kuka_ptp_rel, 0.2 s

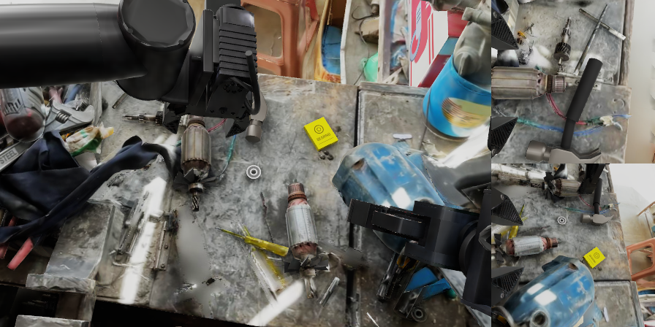R joints -110 -81 97 -149 -165 18 -62, 318 -120 212, 34 35 -87, 8 -94 -34, 51. L joints -104 33 -111 -98 175 13 86, 450 142 89, 2 25 -97, 21 -95 -24, 81. Camera 155 12 725, 36 7 -93, 18 -98 0

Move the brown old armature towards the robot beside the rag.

R: PTP_REL {A1 0.07, A2 0.14, A3 0.06, A4 -0.13, A5 -0.01, A6 -0.13, A7 0.01}
R: GRIP(52.4)
L: PTP_REL {A1 -0.20, A2 0.03, A3 -0.15, A4 -0.15, A5 0.11, A6 -0.10, A7 -0.08}
